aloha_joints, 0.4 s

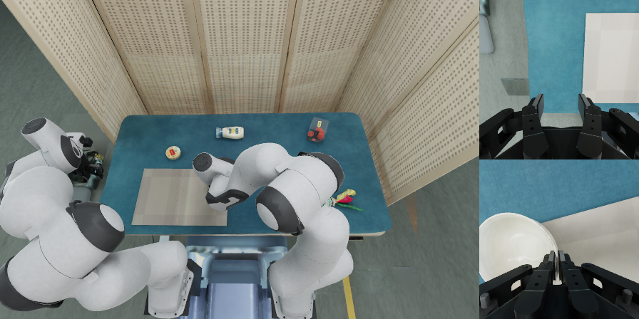R joints 19 13 22 -139 -35 155 130, 387 82 98, 20 -4 -98, -95 24 -20, 4. L joints 14 -15 28 -139 8 125 -9, 333 558 270, 0 0 -100, 1 -100 0, 45. Camera -92 -49 1166, 50 2 -87, 3 -100 -1
[0.246, -0.267, 0.483, -2.422, 0.146, 2.175, -0.165, 0.52, 0.324, 0.235, 0.378, -2.429, -0.618, 2.700, 2.277, 0.05]

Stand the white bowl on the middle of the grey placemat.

[0.246, -0.267, 0.483, -2.422, 0.146, 2.175, -0.165, 0.52, 0.434, 0.303, 0.400, -2.329, -0.636, 2.625, 2.403, 0.00]
